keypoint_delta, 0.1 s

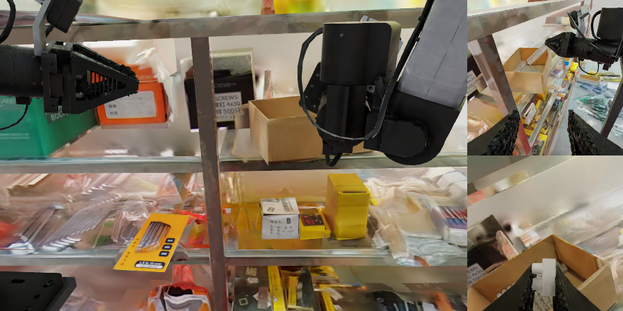R 165 99 535, 27 -2 96, 88 41 -24, 16. L -139 62 440, 92 17 35, 33 10 -94, 46. Camera 227, -1 36 93, 100 4 0

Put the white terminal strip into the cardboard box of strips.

R500500500514507496486493504 L500500500502501495499499504
